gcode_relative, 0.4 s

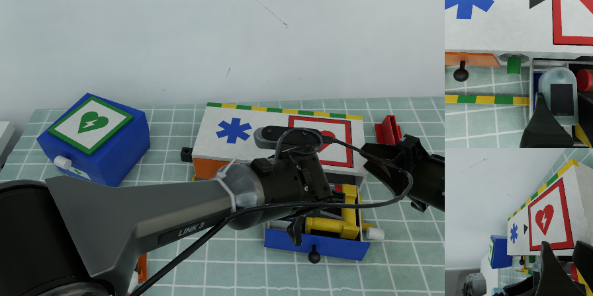R 377 -185 113, 76 57 -32, -8 -40 -91, 27. L 344 -59 61, 50 -9 -86, -17 -99 0, 35. Camera 10 22 557, 66 3 -75, 0 -100 -4

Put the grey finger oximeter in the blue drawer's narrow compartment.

T1 G91 G1 X0.0 Y0.0 Z0.0 A0.0 B0.0 C0.0 S26.2
T2 G91 G1 X0.1 Y-0.4 Z-7.2 A0.0 B0.0 C0.0 S0.0
